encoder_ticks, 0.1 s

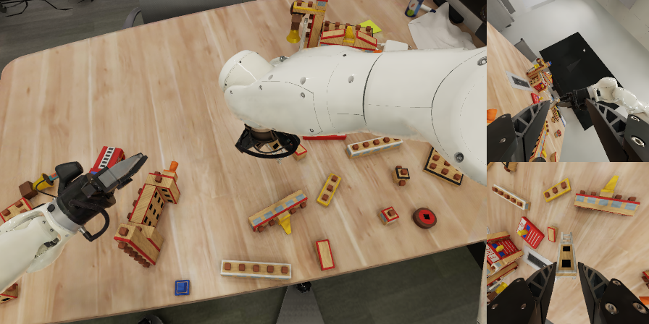R joints 31 -71 -56 -80 -43 -50 22, 553 -196 188, 29 -23 -93, -42 84 -34, 31. L joints 14 -45 29 -68 -141 5 -66, 521 77 230, 38 -90 23, -52 -1 85, 60. Camera 171 -46 744, 50 -12 -86, -24 -97 0
2406,1239,1411,1136,1561,1480,2302,31,2213,1534,2378,1276,447,2105,1301,60

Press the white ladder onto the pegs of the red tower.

2435,1240,1404,1149,1808,1509,2419,0,2214,1534,2377,1277,446,2106,1300,59
